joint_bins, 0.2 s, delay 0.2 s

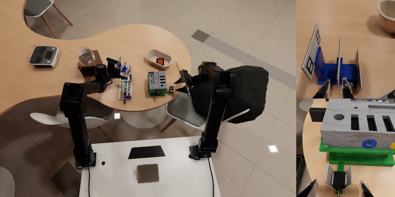R joints -9 124 86 -64 -62 -105, 382 -211 68, 2 89 -46, 100 -3 -2, 48. L joints -12 121 69 28 17 9, 546 145 72, 79 -45 -42, -49 -87 0, 15. Camera -139 -7 927, 47 -2 -88, -7 -100 -1

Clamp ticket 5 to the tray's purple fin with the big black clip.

130 128 126 134 128 133 141 128 132 132 128 128 128 38
